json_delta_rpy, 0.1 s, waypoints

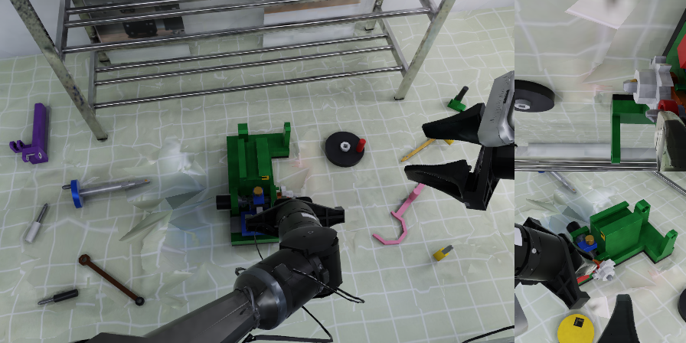R 315 -182 263, 49 65 -58, 81 -58 3, 60. L 339 -27 88, 64 -4 -77, 5 100 -1, 7. Camera 92 59 676, 47 -7 -88, -14 -99 0

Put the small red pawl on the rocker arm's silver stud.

{"right": {"position": {"x": 0.0, "y": 0.0, "z": 0.1}, "rotation": {"roll": 0.2, "pitch": 0.1, "yaw": -0.6}}, "left": {"position": {"x": 0.0, "y": 0.3, "z": -0.8}, "rotation": {"roll": 0.0, "pitch": -0.1, "yaw": -0.6}, "grip": 0.05}}
